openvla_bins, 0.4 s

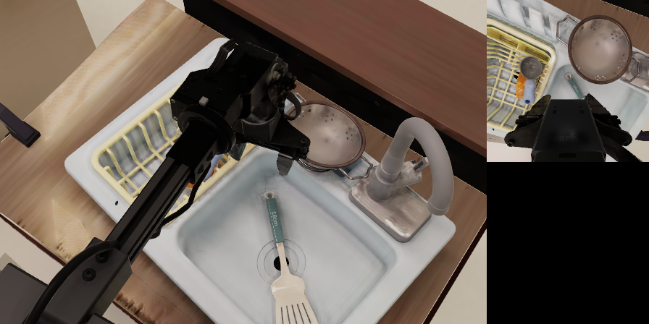R 20 -9 659, 8 44 90, 93 29 -22, 46. Camera 746, 0 -44 -90

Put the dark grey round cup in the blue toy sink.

105 104 159 125 147 154 218
